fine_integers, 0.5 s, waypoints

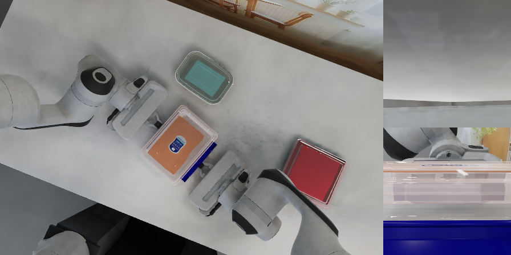R 418 -49 24, 31 91 -27, 95 -32 2, 0. L 482 126 30, -28 -93 -25, 95 -30 2, 0. Camera 438 -14 973, 8 4 -100, 40 -92 0
41797,-4902,2364,-16702,-12158,-12835,0,48195,12584,3009,16418,11852,-12562,0

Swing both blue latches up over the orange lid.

41680,-5232,2617,-16798,-12153,-12656,0,47779,13057,2891,16736,11938,-12635,0
